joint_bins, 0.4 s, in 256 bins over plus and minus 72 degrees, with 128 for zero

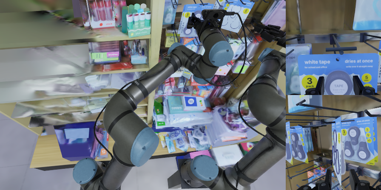R joints -128 -121 -68 -10 178 -15, 590 -590 1145, 67 75 1, 74 -66 -7, 31. L joints -138 -122 -52 -14 139 -7, 587 -266 1216, 100 0 -8, 0 -100 0, 47. Camera -120 8 1615, 55 -1 -83, -2 -100 -1

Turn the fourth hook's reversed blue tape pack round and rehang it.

128 129 127 128 128 128 90 128 127 128 127 128 127 21
